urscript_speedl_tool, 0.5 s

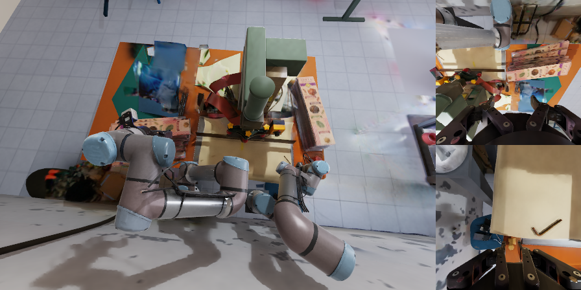R 515 1150 123, 0 100 0, 3 0 100, 31. L -270 610 243, 5 87 49, -100 0 9, 87. Camera 1182, -3 96 28, 100 3 0

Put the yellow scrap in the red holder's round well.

speedl(in_tool([-0.001, 0.000, 0.011, 0.00, 0.00, 0.00]), a=5) # right
rq_move(168) # right
speedl(in_tool([0.000, 0.000, 0.000, 0.00, 0.00, 0.00]), a=5) # left
rq_move(1) # left
